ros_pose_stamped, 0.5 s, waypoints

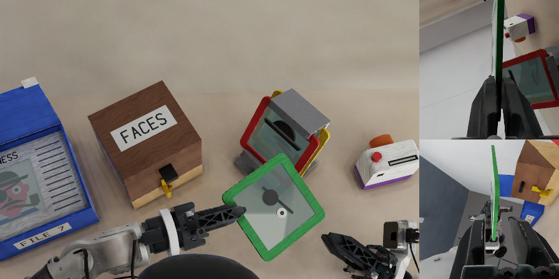R 225 -173 114, 40 85 34, 28 24 -93, 22. L 243 -31 155, 39 -91 -12, 29 24 -93, 5. Camera -3 -3 859, 45 3 -89, 7 -100 1
right_pose: {position: {x: 0.2254, y: -0.1731, z: 0.1137}, orientation: {x: -0.569, y: 0.080, z: -0.241, w: 0.782}}
right_gripper: {position: 0.0221}
left_pose: {position: {x: 0.2432, y: -0.0305, z: 0.1551}, orientation: {x: -0.014, y: 0.747, z: -0.616, w: 0.249}}
left_gripper: {position: 0.0049}

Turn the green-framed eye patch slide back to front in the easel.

right_pose: {position: {x: 0.2254, y: -0.1742, z: 0.1139}, orientation: {x: -0.570, y: 0.083, z: -0.242, w: 0.781}}
right_gripper: {position: 0.0223}
left_pose: {position: {x: 0.2465, y: -0.0289, z: 0.1580}, orientation: {x: -0.021, y: 0.742, z: -0.620, w: 0.253}}
left_gripper: {position: 0.0000}
